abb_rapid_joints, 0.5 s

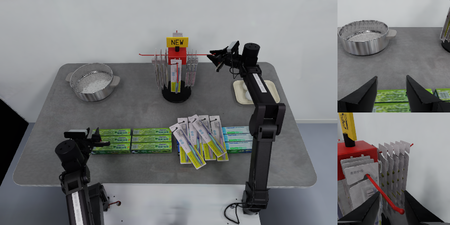R joints 0 132 119 2 -58 -10, 616 -163 270, 54 83 -12, 84 -54 -1, 28. L joints 22 21 28 -27 21 7, 236 329 208, 94 0 -35, 1 -100 0, 33. Camera -153 3 918, 56 3 -83, 2 -100 -2
T_ROB_R: MoveAbsJ [0.1,131.9,119.2,2.2,-57.7,-9.9], vmax, fine, tool0;
T_ROB_R: g_MoveTo 27.5;
T_ROB_L: MoveAbsJ [22.4,20.7,27.9,-26.8,20.8,7.1], vmax, fine, tool0;
T_ROB_L: g_MoveTo 33.3;

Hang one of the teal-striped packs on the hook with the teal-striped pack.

T_ROB_R: MoveAbsJ [-5.2,119.4,102.9,-2.0,-60.9,-16.2], vmax, fine, tool0;
T_ROB_R: g_MoveTo 37.9;
T_ROB_L: g_MoveTo 33.9;
